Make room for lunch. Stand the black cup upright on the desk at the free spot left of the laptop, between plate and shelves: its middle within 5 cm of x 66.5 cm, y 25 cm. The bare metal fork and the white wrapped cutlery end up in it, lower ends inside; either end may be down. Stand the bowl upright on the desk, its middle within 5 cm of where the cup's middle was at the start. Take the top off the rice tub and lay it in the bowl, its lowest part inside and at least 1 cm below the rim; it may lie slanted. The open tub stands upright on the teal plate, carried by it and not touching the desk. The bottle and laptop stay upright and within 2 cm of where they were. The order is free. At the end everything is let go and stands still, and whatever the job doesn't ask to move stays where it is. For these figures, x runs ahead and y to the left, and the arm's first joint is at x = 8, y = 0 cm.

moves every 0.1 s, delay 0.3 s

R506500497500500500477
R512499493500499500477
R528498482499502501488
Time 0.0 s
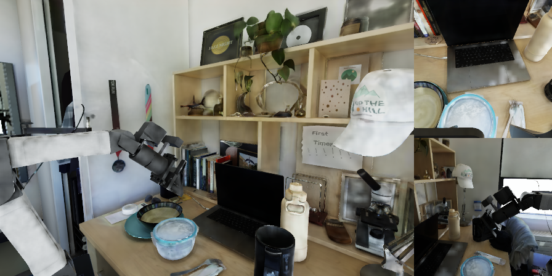C508 R471574412558564551567499425073

R542498474499506501509
R555500465498509503500
R560503459498510504500
R563503457498511505500
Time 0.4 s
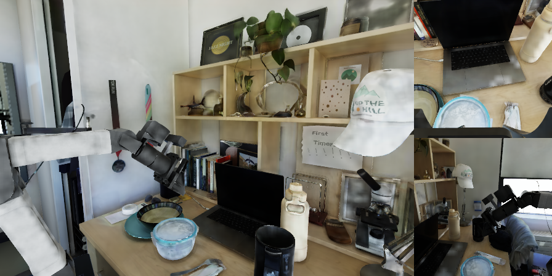C508 R476572408560563550564500423052

R561504456498511506500
R558504459498510506500
R555505461498509505500
R543506469498507505500
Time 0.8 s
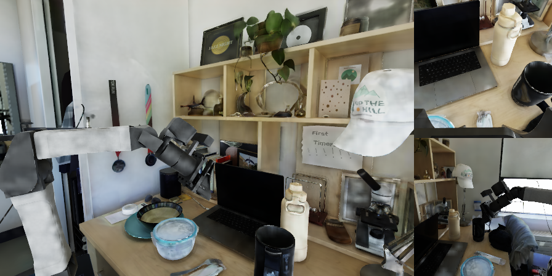C508 R499570394567563539550500414050

R531508477499505505500
R517509486499502505500
R509510491499501505500
R503511495499500505500
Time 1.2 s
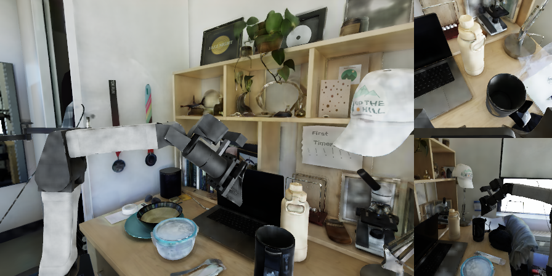C508 R519568382571563530539499408050

R500512497499500505500
R498513498499500506500
R498514498499500506500
R498513498499500505500
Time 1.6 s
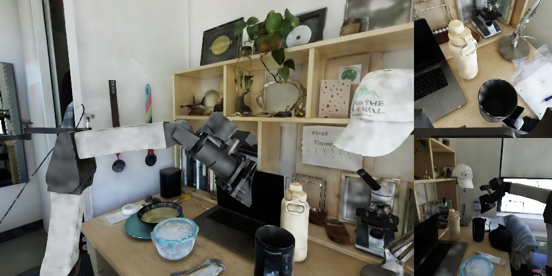C508 R523567379572563528537499407050

R498514498499500505500
R498512498500500505500
R498509498500499504500
R499505499
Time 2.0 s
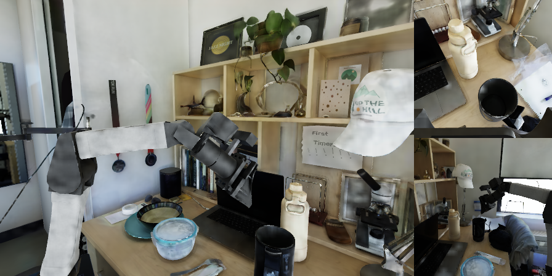C508 R523568379571564528537499407050

hold
R500497501
R501496501
R501497501
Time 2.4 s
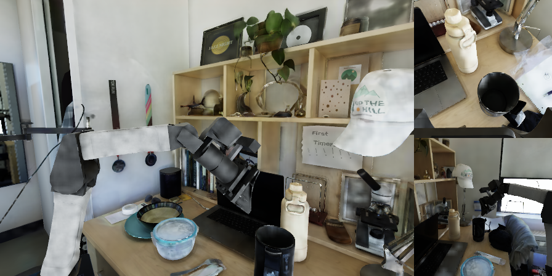C508 R523571378568568528537501407050

R501497501
R501497500
R501497500
R501497500
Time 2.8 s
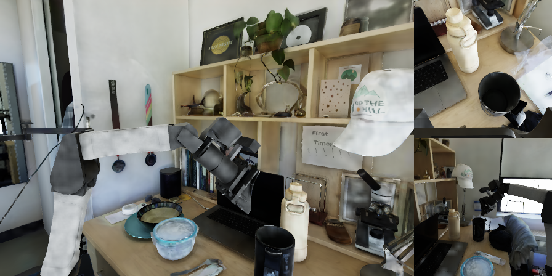C508 R522571378568568528538501407050

R501497500
R501497500
R513499505501501495500
R525501509501502492500
R537512517502502492500
R543528521502502494500
R542540524502501498500
R538541524
R529534517
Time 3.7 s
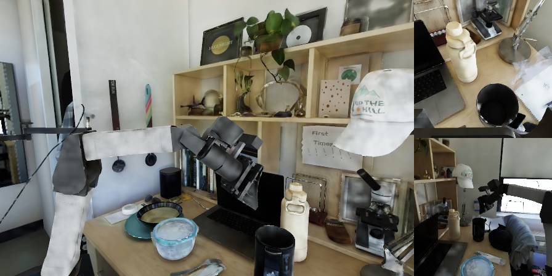C508 R529571380573562529538499407050

R523524512501502497500
R517517508501502496500
R514517507501502497500
R510527506
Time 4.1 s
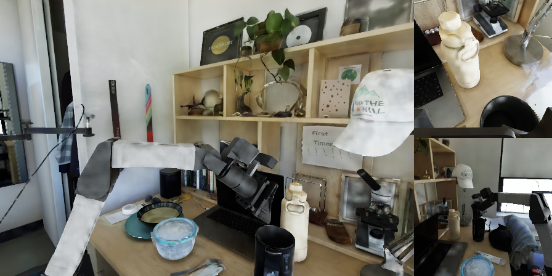C508 R539584387572563530539501408050

R506538506500502503500
R502545505499502506500
R500546504499502507500
R499535504499502505500
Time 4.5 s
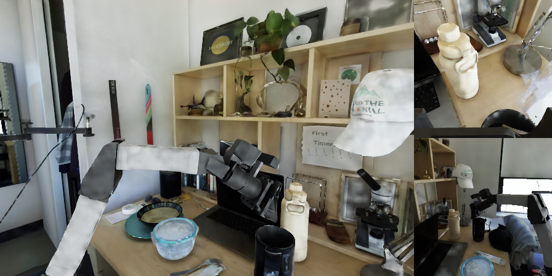C508 R544583388576557531538499408050

R498526503499502504500
R498519503500502503500
R498516503500502503500
R497517502500502503500
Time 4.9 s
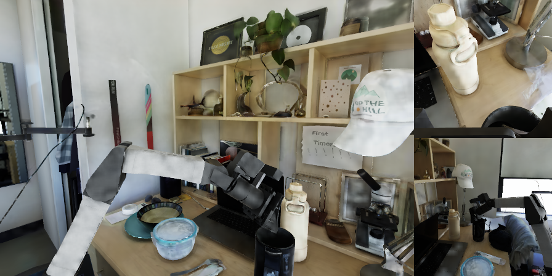C508 R545592389574560530538500408050

R496518502499501504500
R496517502499501504500
R498512501499501503500
R498508500
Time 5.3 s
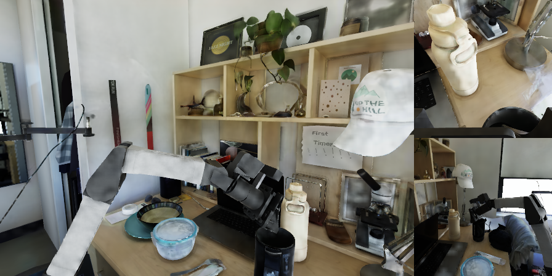C508 R545593389575559530538500407050

R499504499
hold
hold
hold
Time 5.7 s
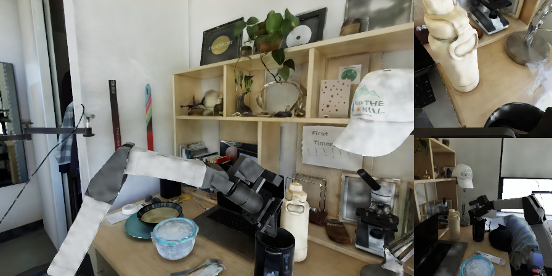C508 R544596389573561529537500407050

R500500500500500500460
R500500500500500500460
R500500500500500500463
R500500500500500500485
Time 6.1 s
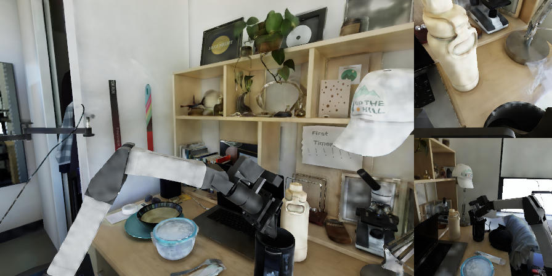C508 R544596389573562529536500407043

R499500500501499501493
R499500500501499501493
R499500500501499501493
R497483500500499500493
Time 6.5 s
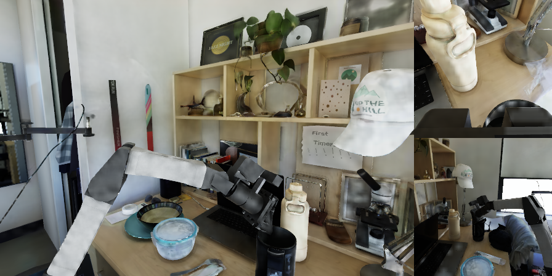C508 R544596389574561528536499407008

R495466499
R493438499500499497493
R496412499500500492493
R495398512501498486493
R491397524502496483493
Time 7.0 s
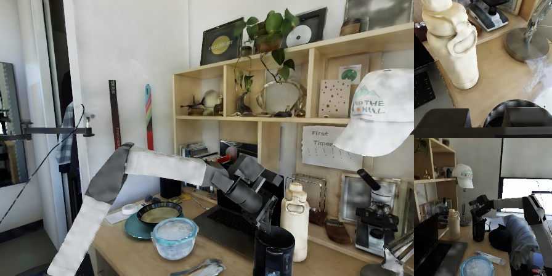C508 R543596389572563528536500407008

R476428546502491487493
R462455561501488493493
R454470568501486495493
R452472568501486495493
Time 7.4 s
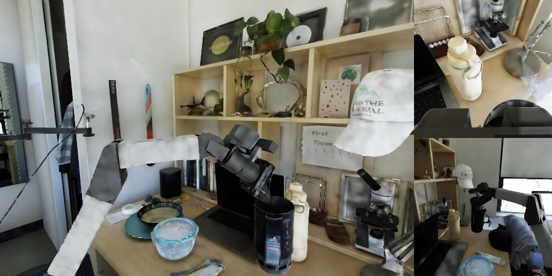C508 R542572393576558531539499408008

R455467564502487493493
R459460561503488491493
R462455561504488489493
R463452562505488488493
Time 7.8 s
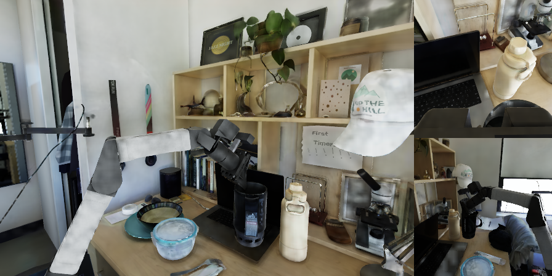C508 R527572419566561544555501417008

R463450565508487487493
R465454567509486487493
R464465567509485488493
R464470568510484489493
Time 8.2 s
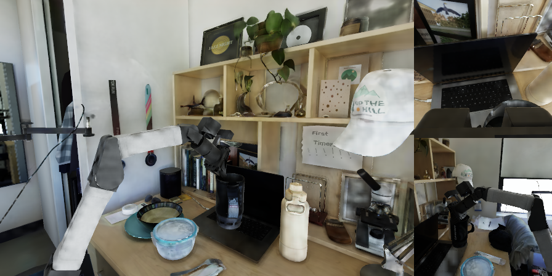C508 R512570441557561555569500428008

R461472568511483489493
R460470568513482488493
R457467568515481487493
R454466567516480487493
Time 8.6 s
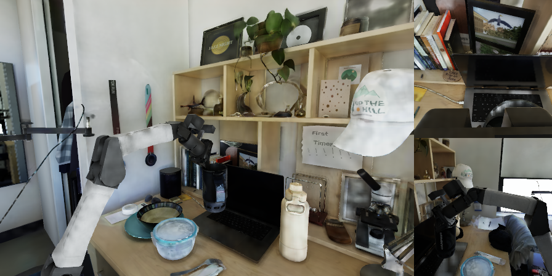C508 R496569462547559566581500442008

R455470566516480487493
R455476565514480488493
R468490557511485490493
R479500549509489491493
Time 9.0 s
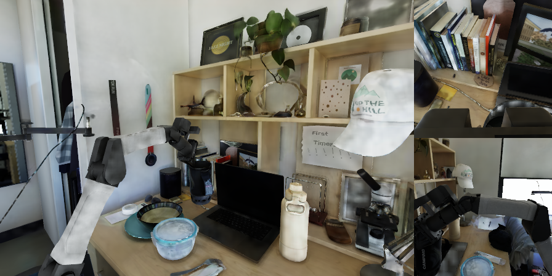C508 R478570482534554577591501459008

R495503534507494492493
R506503525506497493493
R514497518507499493493
R515493516507500492493
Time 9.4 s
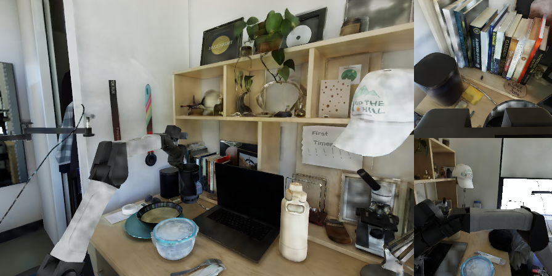C508 R462580498520554582597501476008

R513491513507500493493
R512492511506500494493
R509498506503501496493
R507506502500501497493
